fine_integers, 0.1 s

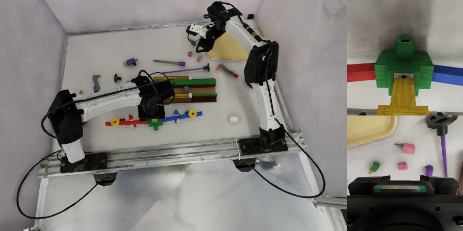R 517 -178 94, 20 43 -88, -91 42 0, 53. L 155 75 97, -2 0 -100, 5 -100 -1, 59. Camera -145 5 885, 36 -2 -93, -9 -100 -2
51711,-17776,9437,-14554,22813,3683,5336,15524,7505,9706,-31354,-782,299,5860

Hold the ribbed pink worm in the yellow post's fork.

52809,-16973,6337,-15456,22004,4094,5408,15420,7552,9406,-31346,-784,350,5932
